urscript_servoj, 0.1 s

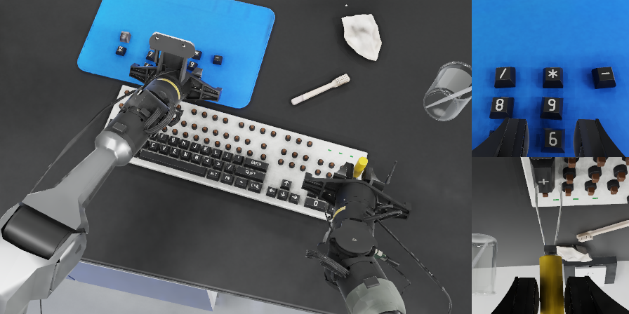R joints 26 106 -65 -76 25 -83, 463 -161 111, 79 -6 -61, 8 100 0, 13. L joints -15 140 -110 23 21 -27, 622 165 44, 74 -5 -67, -9 -100 -3, 24. Camera 114 -38 990, 36 8 -93, 21 -98 0
servoj([0.4588, 1.8554, -1.1264, -1.3259, 0.4295, -1.4432]) # right
rq_move(220) # right
servoj([-0.2658, 2.4350, -1.9283, 0.3998, 0.3582, -0.4743]) # left
rq_move(193) # left

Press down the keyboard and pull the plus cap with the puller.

rq_move(255) # right
servoj([-0.2693, 2.3376, -1.8491, 0.3171, 0.3125, -0.3571]) # left
rq_move(195) # left
